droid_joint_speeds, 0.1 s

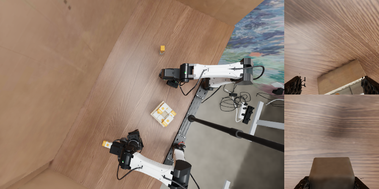R joints 23 88 67 -67 -2 19, 254 -142 126, 5 5 -100, 7 -100 -5, 35. L joints 14 102 80 -77 18 -28, 295 271 132, -7 -33 -94, 68 -70 20, 61. Camera 366 72 964, 3 -6 -100, -90 -44 0

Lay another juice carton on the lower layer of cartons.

[0.36, -0.01, 0.12, -0.13, 0.00, 0.58, 0.68, 0.14, 0.29, 0.35, 0.09, -0.21, 0.43, 0.32]
